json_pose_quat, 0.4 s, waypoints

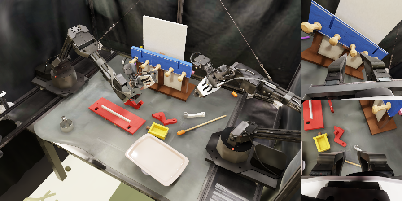R 64 -266 214, 18 55 -82, 96 -28 2, 24. L 162 3 157, 100 -1 0, 0 -81 58, 39. Camera -682 -461 855, 64 36 -68, 49 -87 0
{"right": {"position": [0.064, -0.266, 0.214], "rotation": [0.173, -0.761, -0.573, -0.250], "gripper": 0.024}, "left": {"position": [0.162, 0.003, 0.157], "rotation": [0.218, 0.675, 0.214, 0.671], "gripper": 0.039}}

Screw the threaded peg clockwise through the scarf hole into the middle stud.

{"right": {"rotation": [0.173, -0.760, -0.574, -0.251], "gripper": 0.025}, "left": {"position": [0.175, 0.004, 0.157], "rotation": [0.218, 0.674, 0.215, 0.672], "gripper": 0.040}}
